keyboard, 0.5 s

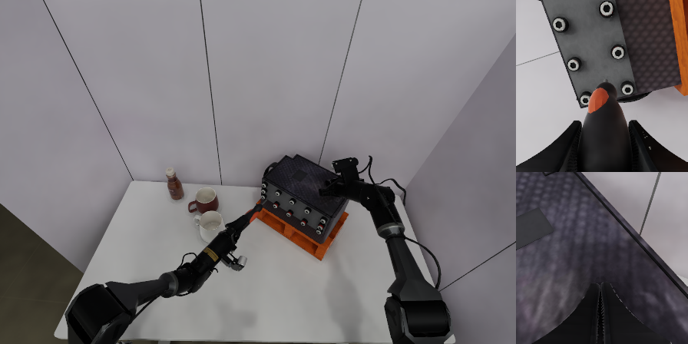R 251 637 544, -26 64 73, 94 1 33, 0. L -25 705 435, 62 -4 79, -20 96 20, 32. Camera 901, 2 74 68, 100 -3 0

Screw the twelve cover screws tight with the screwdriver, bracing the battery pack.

L> d15 f15 s15 k3 e2 l4 x32
